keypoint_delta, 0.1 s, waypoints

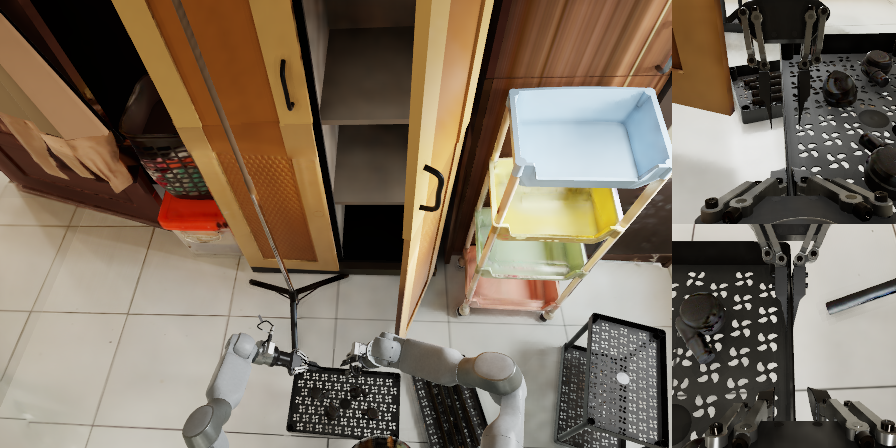R -122 1630 478, -53 85 5, 10 0 100, 28. L -194 1634 485, 83 55 -9, -10 0 -99, 4. Camera 1839, -7 83 55, 100 9 0

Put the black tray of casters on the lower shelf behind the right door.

R500500500500501496502501505 L500500500500500504500500496
